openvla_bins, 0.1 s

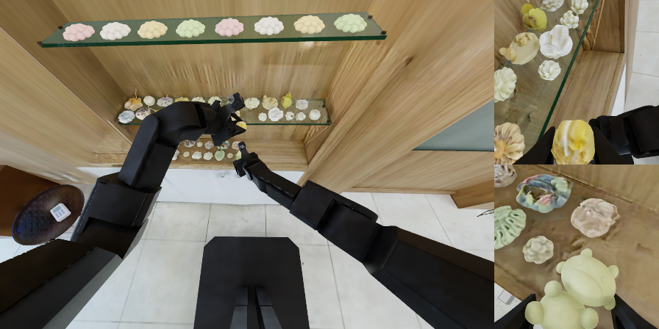R -26 -19 732, -37 -27 89, 87 -43 23, 58. L -22 -115 467, 68 -11 72, 33 93 -17, 28. Base. Camera 716, 0 -49 -87

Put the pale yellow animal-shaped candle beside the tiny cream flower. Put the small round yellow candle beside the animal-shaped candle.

128 128 128 128 128 128 137 128 128 128 128 128 128 57 128 128 128
